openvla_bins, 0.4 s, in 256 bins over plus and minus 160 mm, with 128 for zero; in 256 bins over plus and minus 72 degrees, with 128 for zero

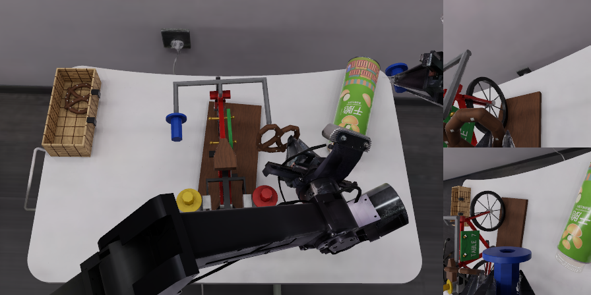R 276 -100 729, -67 -8 74, 71 26 66, 17. L 120 -7 766, -23 -71 67, 84 21 50, 9. Camera 866, 0 -42 -91

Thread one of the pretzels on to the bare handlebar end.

128 128 128 128 128 128 0 128 128 128 128 128 128 0
